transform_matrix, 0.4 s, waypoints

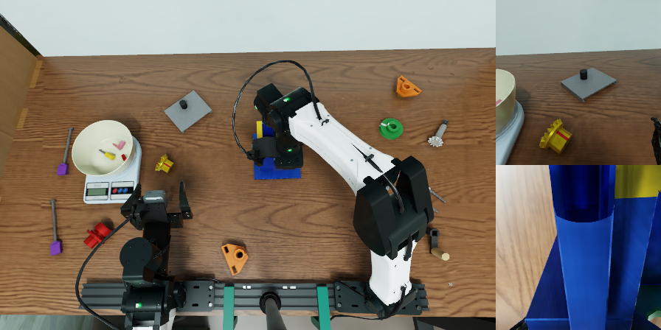R 333 -39 93, -5 -4 -100, 100 2 -5, 25. L 241 263 169, 98 8 -15, 7 -99 -9, 92. Camera 68 33 799, 34 4 -94, 0 -100 -4
right matrix: -0.023 0.999 -0.047 0.333 0.999 0.021 -0.041 -0.039 -0.040 -0.048 -0.998 0.093; gripper: 0.025
left matrix: 0.159 0.067 0.985 0.241 -0.080 -0.994 0.080 0.263 0.984 -0.091 -0.153 0.169; gripper: 0.092

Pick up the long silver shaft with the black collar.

right matrix: -0.054 0.998 -0.037 0.336 0.998 0.052 -0.041 -0.039 -0.039 -0.039 -0.998 0.091; gripper: 0.020
